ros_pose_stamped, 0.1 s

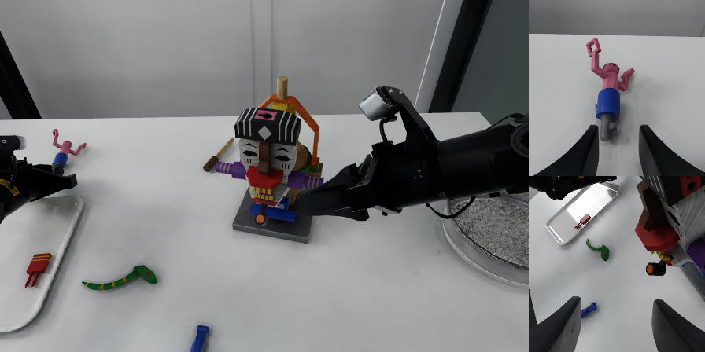R 298 -85 185, 25 81 -52, 73 -52 -45, 47. L 540 397 34, 93 1 -37, 2 -100 1, 28. Camera -2 -21 470, 76 1 -65, 0 -100 -1
right_pose: {position: {x: 0.2980, y: -0.0847, z: 0.1847}, orientation: {x: -0.819, y: -0.303, z: -0.297, w: 0.387}}
right_gripper: {position: 0.0475}
left_pose: {position: {x: 0.5395, y: 0.3971, z: 0.0345}, orientation: {x: -0.828, y: -0.011, z: -0.560, w: 0.001}}
left_gripper: {position: 0.0280}

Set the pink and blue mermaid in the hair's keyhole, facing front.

right_pose: {position: {x: 0.2978, y: -0.0849, z: 0.1845}, orientation: {x: -0.819, y: -0.303, z: -0.297, w: 0.387}}
right_gripper: {position: 0.0477}
left_pose: {position: {x: 0.5459, y: 0.4050, z: 0.0353}, orientation: {x: -0.800, y: 0.012, z: -0.600, w: 0.011}}
left_gripper: {position: 0.0290}
